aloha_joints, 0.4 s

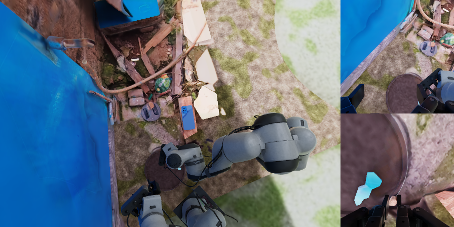R joints 41 28 15 -121 -10 143 24, 311 156 142, -5 -6 -100, 62 -79 2, 17. L joints 5 -64 7 -162 1 125 7, 343 363 502, 47 -2 -88, 2 -100 3, 88. Camera 415 130 1429, 10 -9 -99, -67 -74 0
[0.089, -1.122, 0.119, -2.827, 0.016, 2.182, 0.124, 1.00, 0.710, 0.490, 0.257, -2.111, -0.183, 2.496, 0.416, 0.19]

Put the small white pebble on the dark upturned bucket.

[0.089, -1.122, 0.119, -2.827, 0.016, 2.182, 0.124, 1.00, 0.820, 0.503, 0.253, -2.098, -0.187, 2.538, 0.600, 0.00]
